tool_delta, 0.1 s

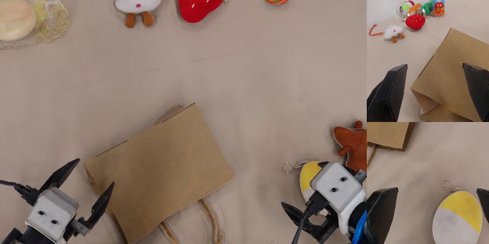R 189 721 160, -49 65 58, 71 -9 70, 82. L -132 666 160, 51 23 83, 83 14 -54, 56. Camera 817, 0 94 35, 100 0 0

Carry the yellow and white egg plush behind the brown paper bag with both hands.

R486513492489478506500 L514522530487496503499
